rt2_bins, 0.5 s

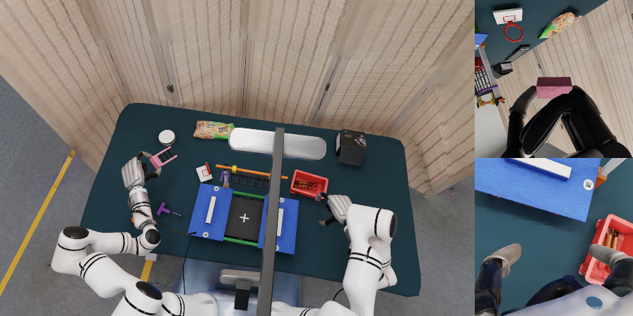R 374 -268 163, 9 40 -91, 97 17 17, 74, tips 13 82 137, 5 146 152, -8 77 94, -25 82 78, -43 75 77. L 470 362 230, 74 -59 -33, 67 67 31, 47, tips 22 90 125, 44 129 144, 34 76 79, 51 74 70, 61 80 51. Camera 14 26 1205, 46 3 -89, 10 -99 2

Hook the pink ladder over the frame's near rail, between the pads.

0 128 128 128 128 128 128 57 128 128 128 128 128 128 128 128 128 128 128 128 128 128 128 133 76 156 146 127 78 255 128 128 128 128 128 128 128 128 128 128 128 128 128 128 128
